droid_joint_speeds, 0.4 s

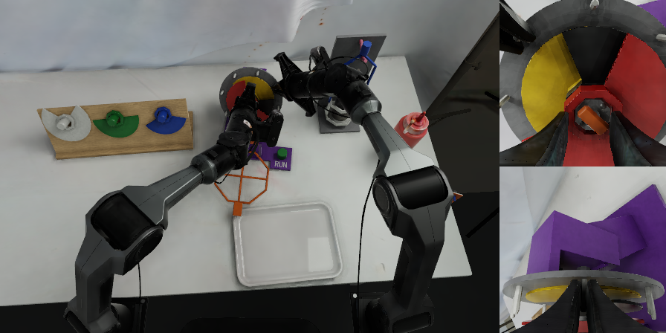R joints 16 121 -102 34 42 39, 525 -85 184, 49 51 -70, -49 -50 -71, 5. L joints -42 121 -88 73 29 8, 488 -7 162, 84 -13 -52, -49 24 -84, 29. Camera -5 -8 871, 42 0 -91, -2 -100 -1

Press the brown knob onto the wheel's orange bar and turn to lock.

[0.00, 0.00, 0.00, 0.00, 0.00, 0.00, 1.00, 0.00, 0.02, -0.03, -0.01, 0.00, 0.01, 0.72]
